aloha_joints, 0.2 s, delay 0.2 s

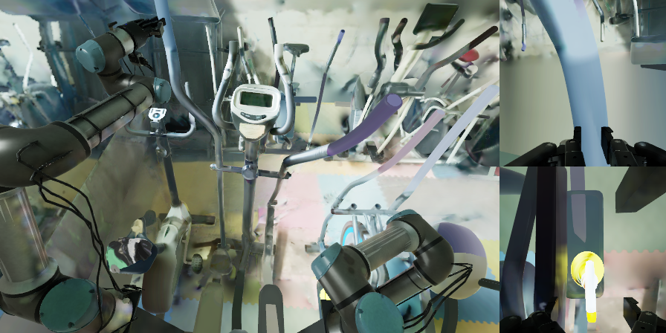R joints 29 15 114 -222 -91 -58, 250 -558 505, 2 -4 -100, 4 100 -4, 75. L joints 78 -64 76 -192 -100 0, 831 302 1588, 93 -37 1, 37 93 1, 26. Camera -96 -59 1912, 64 2 -77, 4 -100 2
[1.368, -1.122, 1.322, -3.347, -1.747, 0.006, 0.29, 0.515, 0.258, 1.998, -3.871, -1.580, -1.016, 0.85]

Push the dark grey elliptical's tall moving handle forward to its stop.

[1.368, -1.112, 1.313, -3.340, -1.747, 0.006, 0.28, 0.515, 0.258, 1.998, -3.871, -1.580, -1.016, 0.85]
